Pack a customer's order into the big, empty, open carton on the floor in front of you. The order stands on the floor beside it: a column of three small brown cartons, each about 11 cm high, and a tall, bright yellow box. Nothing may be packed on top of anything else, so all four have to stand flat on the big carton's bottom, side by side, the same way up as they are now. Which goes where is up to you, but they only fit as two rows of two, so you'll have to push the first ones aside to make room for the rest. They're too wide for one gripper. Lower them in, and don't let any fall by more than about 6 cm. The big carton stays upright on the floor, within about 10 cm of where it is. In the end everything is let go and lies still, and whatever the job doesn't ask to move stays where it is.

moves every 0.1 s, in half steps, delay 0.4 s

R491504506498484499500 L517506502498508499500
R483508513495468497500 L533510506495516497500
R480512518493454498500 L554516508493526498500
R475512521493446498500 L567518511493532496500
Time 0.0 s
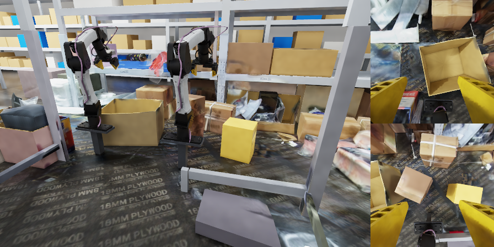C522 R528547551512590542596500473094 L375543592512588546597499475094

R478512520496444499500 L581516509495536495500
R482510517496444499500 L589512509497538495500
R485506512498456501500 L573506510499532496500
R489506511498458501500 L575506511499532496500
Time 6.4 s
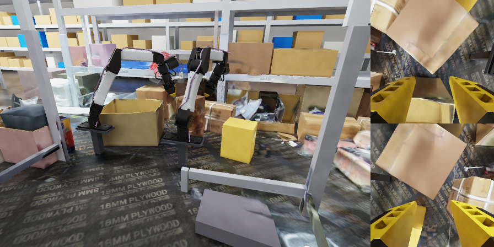C522 R533580568460591510515496599058 L484580566541591500501500400059

R501560518503496497492 L514546498501496498492
R499550519505496497500 L512546497501496502500
R499544521505496497500 L511544495
R496522518505496497492 L514518498501498504492
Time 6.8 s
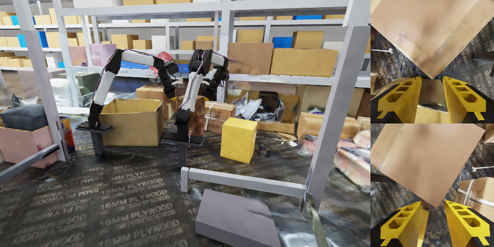C522 R532589566455589503514503599036 L484589566541591500502499400036

R493500514505496497492 L513502501500498506492
R497492511505498495495 L508496506501498504500
R502490508505498495500 L503498510
R504488507505500495500 L496508507
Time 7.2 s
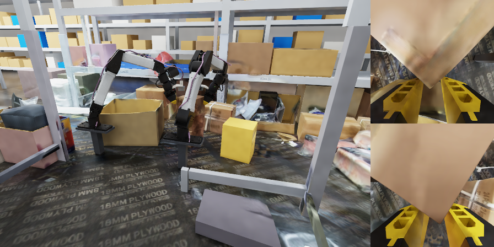C522 R531595566455589502513504599031 L485593565542591500503499400030

R504488507505500495500 L496508507
R504490507505500495500 L497508505
R504490507505500495500 L499508502
R504490507505500495500 L499508502
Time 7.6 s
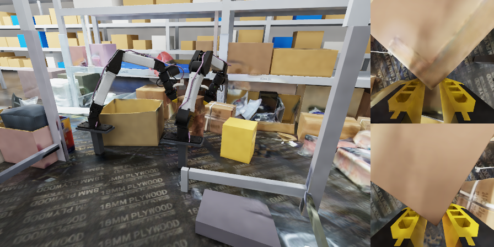C522 R531595567455589503513503599024 L486591565543590501503499400024

R504492507505500495500 L499508504
R504492507505498495500 L499508504
R503492505505498495500 L501510504
R503494505505498495500 L499514502
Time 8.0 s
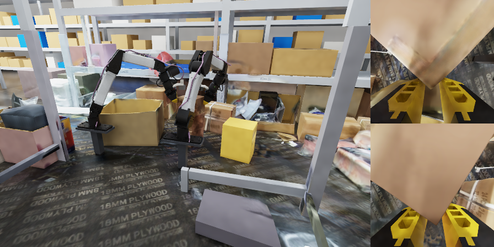C522 R531595567455589503513503599024 L486591565542591501503499400024

R503496503 L499514502
R503500503 L498506501
R503504503
R503504503
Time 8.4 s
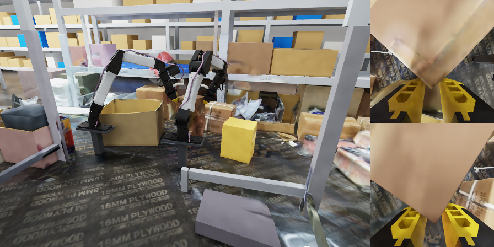C522 R531594567455589504513502599024 L486590565542591501503499400024

R503504503
R502504501
R501504502
hold
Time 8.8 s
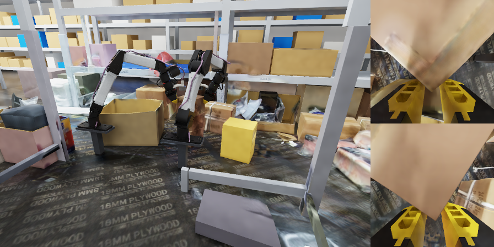C522 R531593567457590504513501599024 L486592565540592501503499400024

hold
hold
R478502495495502512500 L527480499502502485500
R456502491493504520500 L552462501505506474500
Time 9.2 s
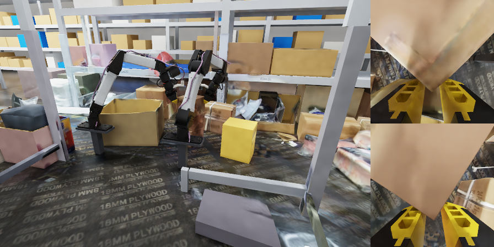C522 R532593568457590505513501599024 L486592565540592501503499400024

R446500490490504525500 L562454500506506467500
R435478488491506529493 L563424504506510461493
R427450490492510531493 L570392506509514454493
R417434491492516533492 L562374508508520452492
R407418492493520537495 L560356509511528449500
R410422489495516536500 L563368504509526450500
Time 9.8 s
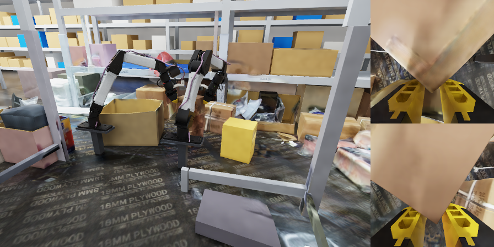C522 R531594567457590504513502599024 L486592566541591501503499400024

R395416495496518540500 L546378500508528452500
R380412499495520545500 L528386497507530455500
R359408509496518547500 L504386499505530457500
R371416505498516548500 L515392494505528457500
